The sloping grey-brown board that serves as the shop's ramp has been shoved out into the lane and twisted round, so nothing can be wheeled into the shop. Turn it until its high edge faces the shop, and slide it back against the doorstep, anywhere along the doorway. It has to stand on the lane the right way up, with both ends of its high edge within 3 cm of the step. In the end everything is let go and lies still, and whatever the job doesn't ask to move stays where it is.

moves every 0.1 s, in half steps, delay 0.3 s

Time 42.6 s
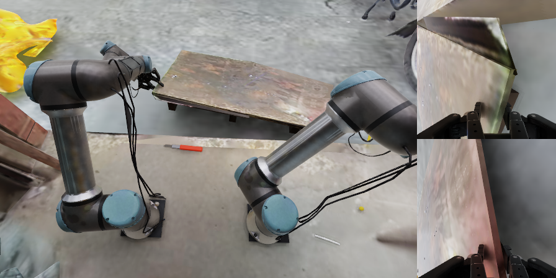C562 R651746408441573535535562430032 L437733455566574490427562471037

R485506495500494502490 L483496453500494498490
R485506495500494502490 L483496453500494500490
R485506495498494502490 L483496453500494500490
R485506495498494500490 L483496451500494500490
R485506495498494500490 L483496451500494500490
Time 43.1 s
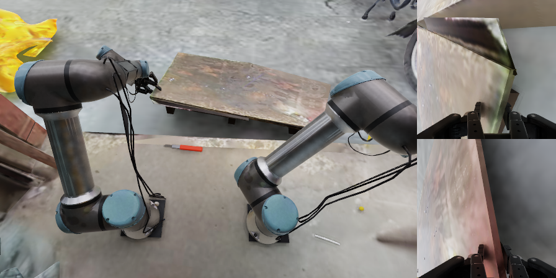C562 R650746407440573533536562431032 L435733449567574491428562469036

R485506495498494500490 L483498451500494500490
R485504495498494502490 L483498451500494500490
R483504496500494502490 L483498453500494500490
R483504496500494502490 L483498453500494500490
R483502496500494502490 L483496453500494500490
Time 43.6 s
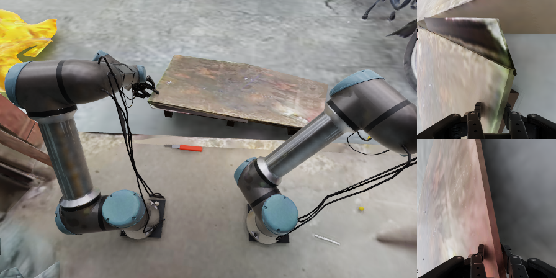C562 R649747407439573531539562432032 L432733441567574493429562467036

R483502496500494502490 L483496453500494500490
R483502496498494502490 L483496451500494500490
R482502494498492502490 L483498451500494498490
R483504496498492502490 L483498451500494498490
R483502496498494502490 L485498450500494498490
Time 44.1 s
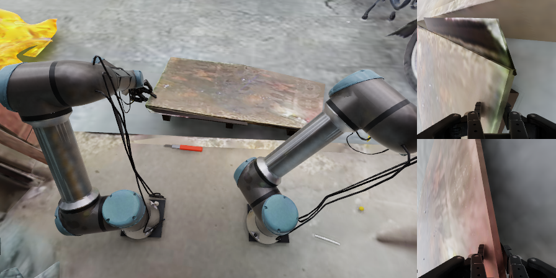C562 R647747406438573530541562433031 L430732435567574496429562465036

R483504496500494500490 L485498452500494498490
R483504496500494500490 L485496452500494500490
R481504496500494500490 L485496452500494500490
R480504494498494502490 L483496453500494500490
R480504494498494502490 L483498451500494500490
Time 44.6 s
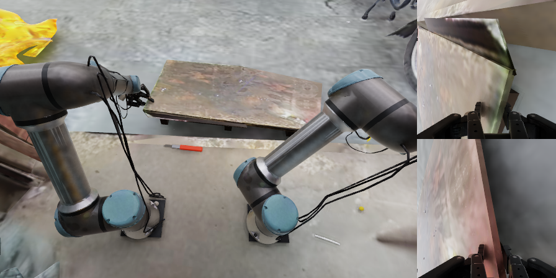C562 R646747406437573527543562434031 L427732428567574497431562463035

R478502495498494502490 L483498451500494500490
R478502495498494502490 L483498451500494500490
R480504494500494502490 L485500450500494500490
R480504494500494502490 L485500450500494500490
R480508494500494502490 L485504452
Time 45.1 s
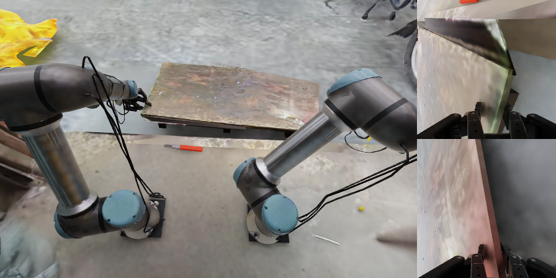C562 R644747405436573526545562435031 L425732421567574500432562461035

R480510492500494502490 L485506452502494500490
R480514492 L485510452502494500490
R480516492502494502490 L485512452504494499490
R480516492 L486510456
R480514492 L488508457
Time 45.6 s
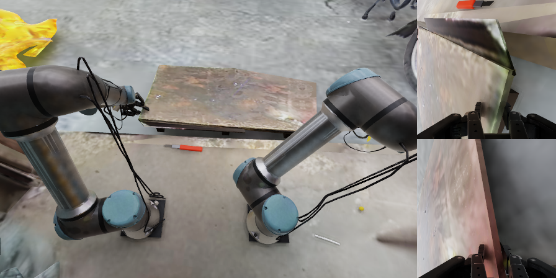C562 R642747405436573524546562437031 L423733414567574502433562459035

R482512494 L490506465
R485510495 L493504471
R487506497 L496502480
R489506498 L499500486
R491504498 L500500492
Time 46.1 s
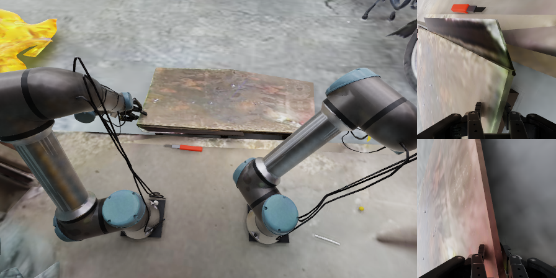C562 R640749404435572524548563439030 L421734409567574504434562459035

R491504498 L501500494
R491504498 L501500496
R491504498 L501500496
R491502498 L501500496
R491502498 L501500496
R491502498 L501500496
R491502498 L501500496
R491502498 L501498496
R491504498 L501498496
R491504498 L501498496
R492504500 L501498496
R492504494 L501500494
R493504487 L502500491
R492502481 L501500487
R493502477 L503500485
R493508477 L503506485
R493516479502500502490 L503512485504500499490
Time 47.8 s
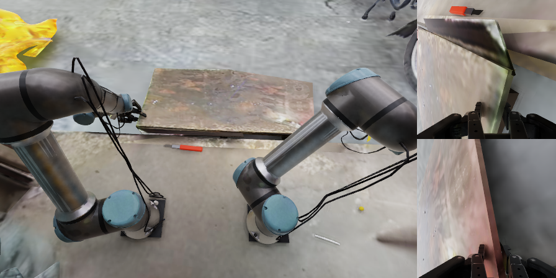C562 R640749403435572524548563439030 L420734407567574504434563459035

R494526481 L503522485
R492534483506500501490 L502532483508500498490
R493538485506500501490 L502536483508500498490
R493540485507500503490 L502536483508500498490
R493536487505500503490 L501530487505500497490
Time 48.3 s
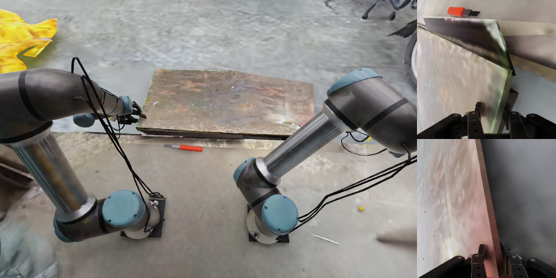C562 R640750401435572525548563440030 L420736405567574505434563460035

R493528489 L502522489
R494520491503500503514 L502516491503500497514
R494514493 L503510493
R495510495500500502508 L503506493502500500508
R495508495500500502508 L501502496500500500508
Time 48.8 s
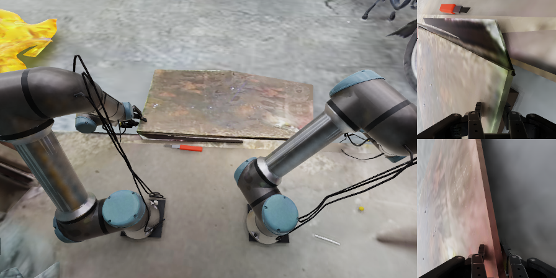C562 R640754400436572527548565442030 L420740404567573508434565462035

R495506495500500502520 L501500496500500500521
R497506495500500500508 L497502495498500500508
R501502494500500500530 L495498495498500500531
R501500496498500502532 L493496495498500500532
R508492492498500500526 L487488495500500500521
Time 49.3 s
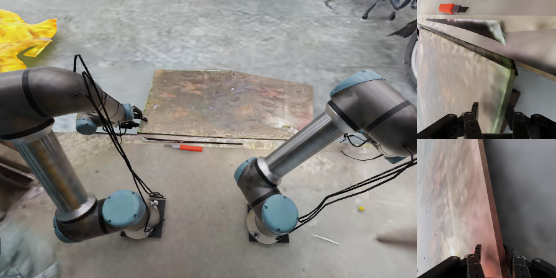C562 R639755400435571527548566442039 L420741404568573508434565463042

R516486488498500500522 L480482494500500500518
R529468483500500500511 L468464493500500500506
R540452479500500500505 L457448491
R554424474 L444420490
R561400472 L434398488
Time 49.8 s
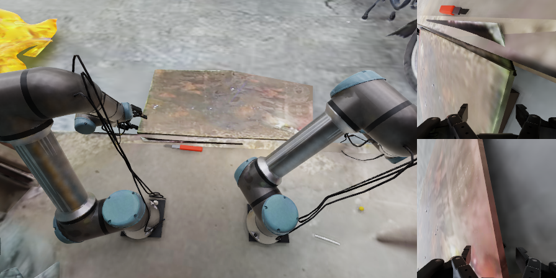C562 R640754399435571527548566442072 L419739403568573508434565462075

R563372471 L432368489
R563352470 L434348488
R552344474 L444340488
R542340478 L455338490
R529356483 L469354490
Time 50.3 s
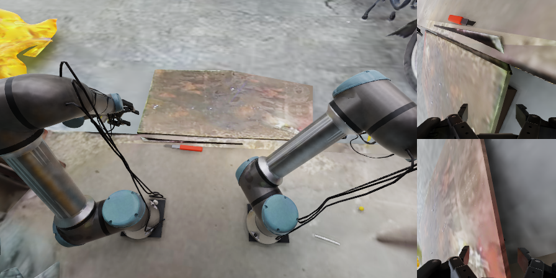C562 R649739396435571527548566442075 L410725402568573508434565462075

R520372487 L478370493
R512402491 L486398493
R506426492 L492422494
R503454495 L495450495
R503474495 L497472497
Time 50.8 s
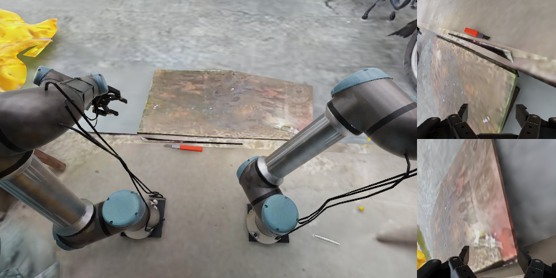C562 R654719394435571527548566442075 L405704402568573508434565462075

R501488496 L497486497
R501496496 L497494497
R501500496 L497498497
R502502498
R502502498
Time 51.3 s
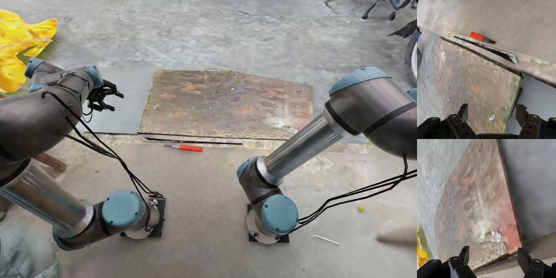C562 R654711393435571527548566442075 L404696401568573508434565462075

R502504498
R502504498
R502504498
R502504498
R502504498
R502504498
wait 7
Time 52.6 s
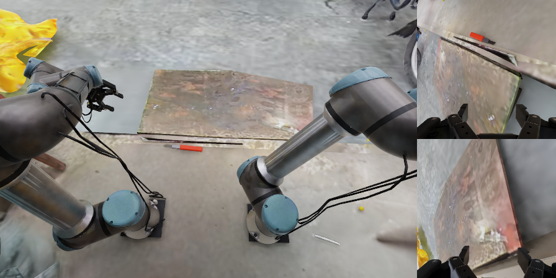C562 R654711393435571527548566442075 L404696401568573508434565462075

hold
hold
hold
hold
hold
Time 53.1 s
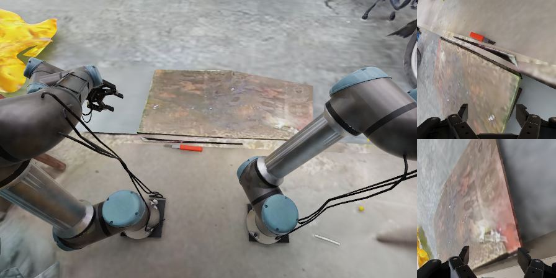C562 R654712393435571527548566442075 L404696401568573508434565462075

done
